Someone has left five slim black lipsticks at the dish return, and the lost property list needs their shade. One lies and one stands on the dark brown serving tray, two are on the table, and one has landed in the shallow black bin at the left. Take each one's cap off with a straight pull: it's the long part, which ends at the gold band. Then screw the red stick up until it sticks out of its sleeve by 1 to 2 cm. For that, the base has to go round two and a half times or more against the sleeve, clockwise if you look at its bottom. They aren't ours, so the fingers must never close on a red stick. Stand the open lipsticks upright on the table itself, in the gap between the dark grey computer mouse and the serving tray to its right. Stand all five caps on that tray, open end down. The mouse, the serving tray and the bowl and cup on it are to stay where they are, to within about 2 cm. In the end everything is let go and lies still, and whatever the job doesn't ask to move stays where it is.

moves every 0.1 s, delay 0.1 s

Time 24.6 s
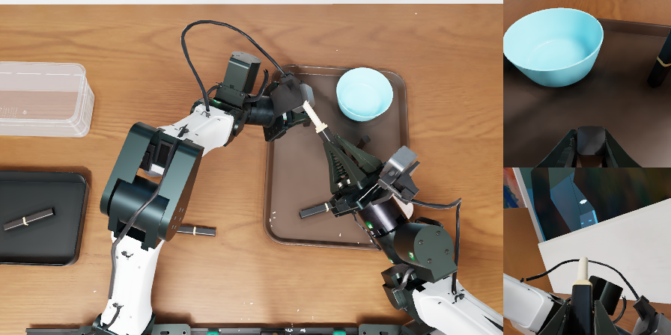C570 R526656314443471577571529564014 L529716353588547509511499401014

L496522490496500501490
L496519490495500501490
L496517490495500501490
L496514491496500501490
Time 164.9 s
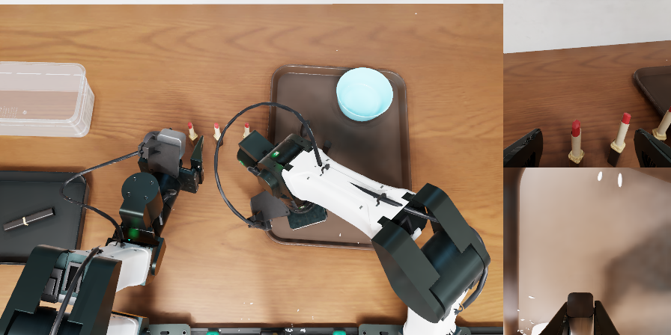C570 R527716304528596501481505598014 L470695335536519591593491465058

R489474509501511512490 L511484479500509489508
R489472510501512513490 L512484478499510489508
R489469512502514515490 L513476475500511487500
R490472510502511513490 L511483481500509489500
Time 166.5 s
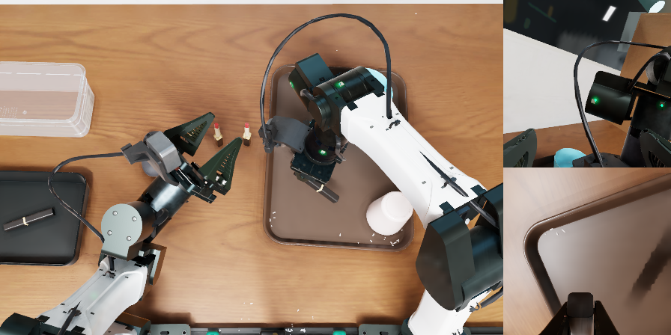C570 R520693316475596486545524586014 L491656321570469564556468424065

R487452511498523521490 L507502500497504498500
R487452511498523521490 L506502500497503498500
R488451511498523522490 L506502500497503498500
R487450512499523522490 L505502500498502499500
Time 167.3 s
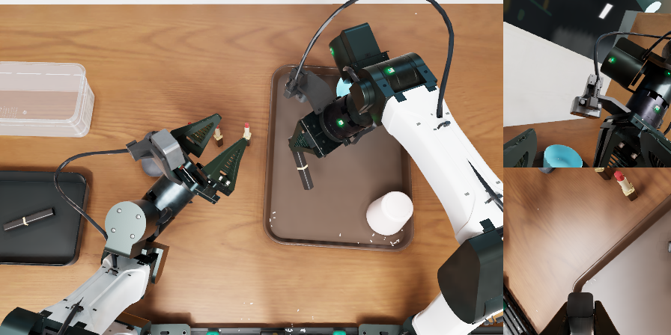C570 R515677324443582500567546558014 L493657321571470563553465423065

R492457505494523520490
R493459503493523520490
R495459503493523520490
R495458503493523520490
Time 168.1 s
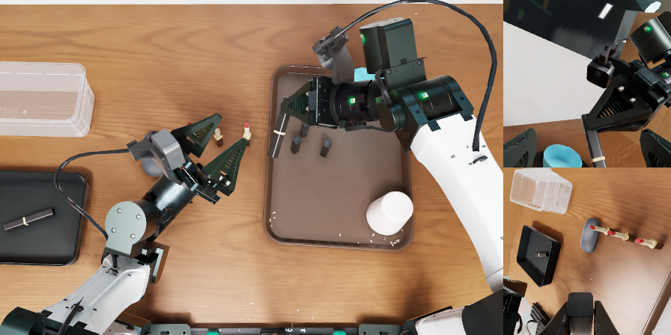C570 R511658333424557529563575519014 L493657321571470563553465423065

R498462503492523519490
R498465502492523517490
R496468501492522516490
R491476494494518512490
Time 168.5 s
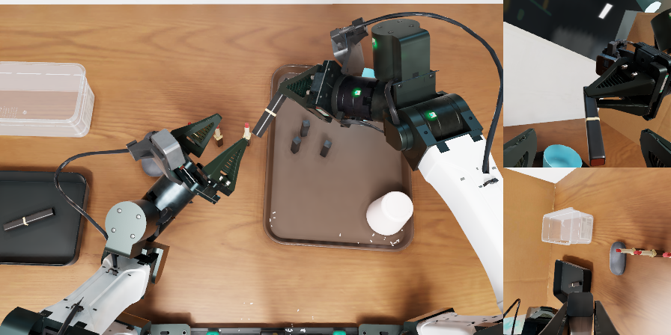C570 R509650335422547542552585501014 L493657321571470563553465423065

R490483490495514509490
R491488488497510506490
R495489490500508504490
R497489492502506503490
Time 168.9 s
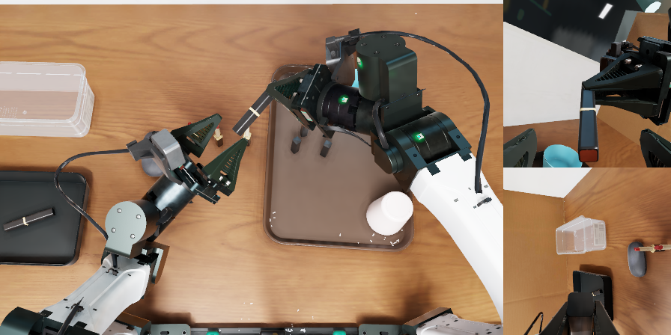C570 R505650333423546545547588492014 L493657321571470563553465423065

R497488492503504502490
R498487492504503501490
R498487491504502501490
R497486491505502501490
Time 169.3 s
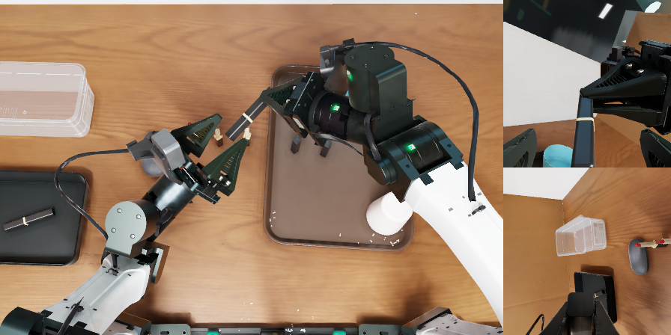C570 R503652331424546546547588490014 L493657321571470563553465423065

R498486493505502501490
R500486495505502501490 L500500500500500500485
R503485497505502501490 L500501500500500500485
R503485497505502502490 L500500500500500500492
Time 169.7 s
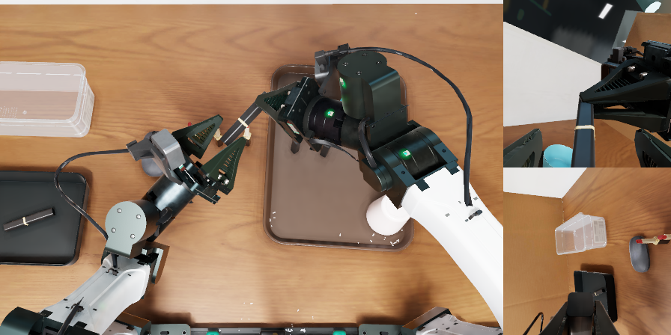C570 R502652330424546547547588490014 L493656321571469563553465423051

R503484496505501502490
R503484496504501501490
R502486497504501501490
R501491499 L500501500500500500484
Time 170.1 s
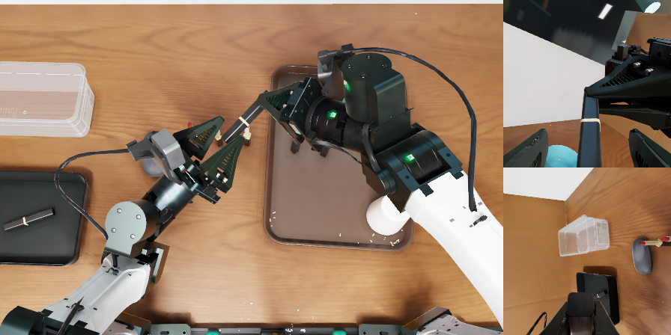C570 R502649329424544549546588492014 L493657321571469563553465423051

R500495500 L500501500500500500484
R500497500 L500501500500500500492
R499497500
R499497500
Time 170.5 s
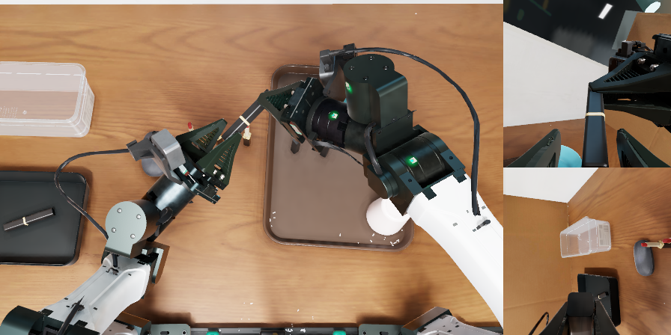C570 R502649329425544549546588492014 L493657321571469563553465423035

R500497500
R500497500
R500497500
R500497500
R500498500
R500498500
R500498500
R500498501
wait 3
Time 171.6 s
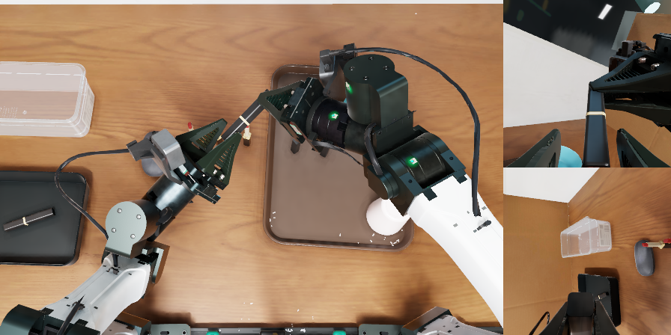C570 R502648329425543549546589493014 L493657321571469563553465423035

hold
hold
hold
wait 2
L500500500499500500465
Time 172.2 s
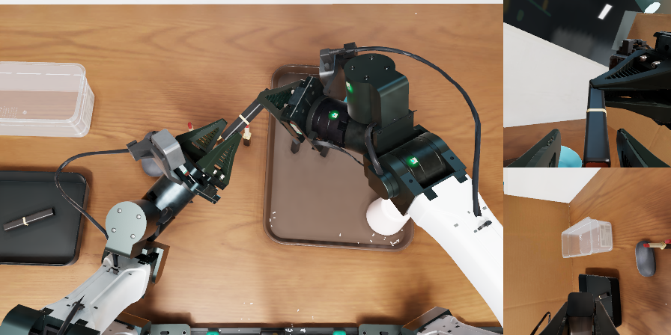C570 R502648329424543550546589493014 L493657321571469563553465423035

L500500500499500500465
L499500501499500500487
L498500501499499500487
L498500501499499500487
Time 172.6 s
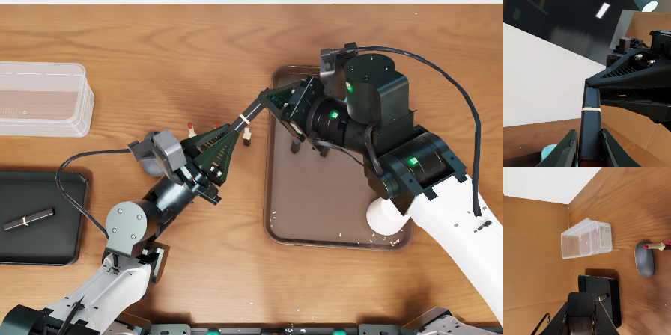C570 R502648329425543550546589493014 L494657320572469562552465422014

R502499502 L498500501
R505498505 L498500501
R511495511 L498500501
R518492518 L498501502
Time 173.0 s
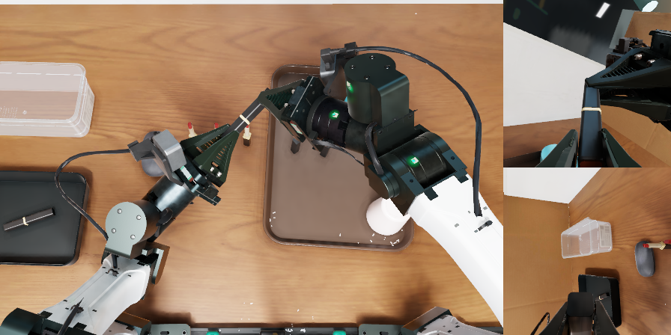C570 R503648329424544548546589492014 L494656320573469561552465422014

R527489526 L498501502
R533486532 L498502502
R525496523503498497490
R519506516503496494490
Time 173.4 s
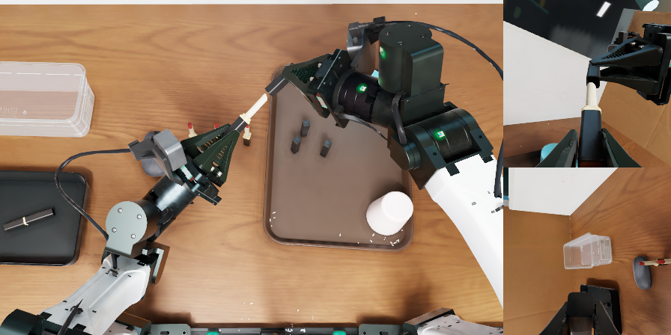C570 R513642339426542554545589493014 L494657320572470562552464422014

R514524507506497488490
R512535502509499484490
R511547497511501480490
R514553493512504477490
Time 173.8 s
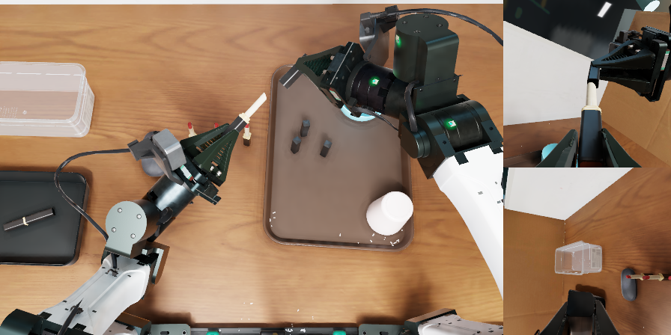C570 R517648340430545556555584501014 L494657320572470563553464423014

R514551491515505476490
R515550490515506475490
R517552491514507474490
R518553491514507473490
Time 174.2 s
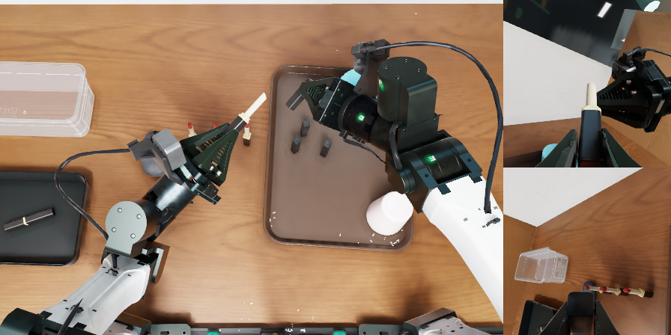C570 R519662337444547568573567514014 L494657320572470563553465423014

R519554491514507473490
R520554491514508473490
R521554490513508473490
R522554489513508472490
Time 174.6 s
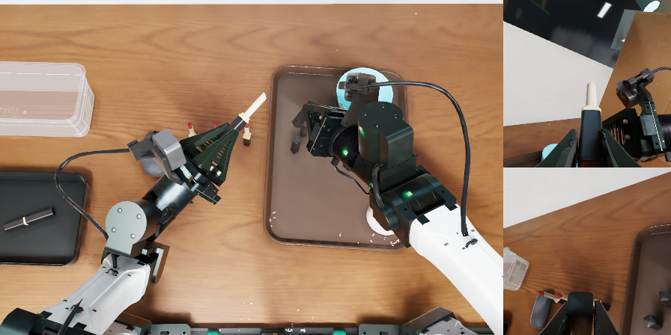C570 R521674335456544578585548521014 L494656320572470563553465423014

R522553488513509472490
R522553488512509472490
R523557488511509472490
R524563488509509471490
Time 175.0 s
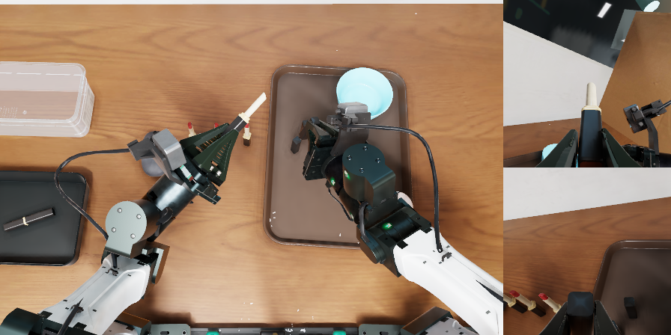C570 R524683332469533589594526523014 L494657320572470563553465423014

R523569487504508474490
R521568488501507477490
R517565489498506482490
R514559489495504486490
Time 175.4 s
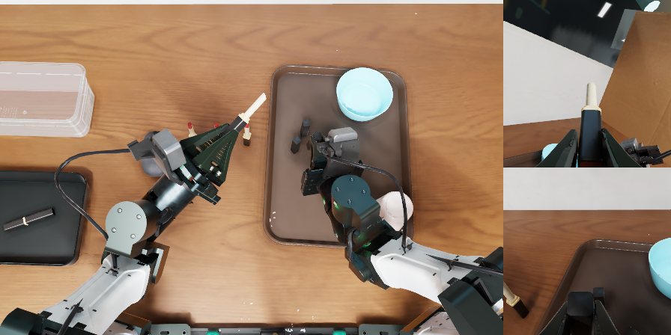C570 R527700332480528594598506519014 L494657320572470563553464423014

R512551489494503490490
R511542489495502492490
R509537488495501494490
R509534488494501494490
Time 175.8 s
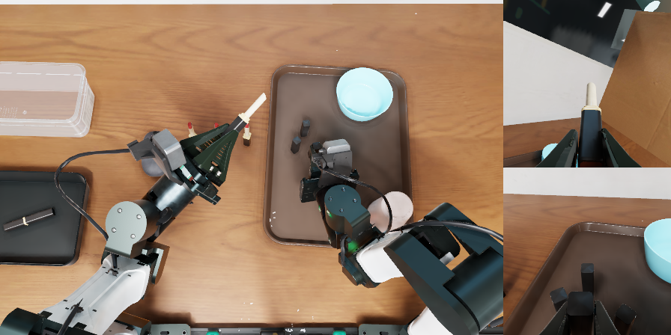C570 R527708332482528594598503518014 L494657320572470563553464423014

R509531488494501494490
R508527489495501495490
R508526488495501495490
R508526488495501495490
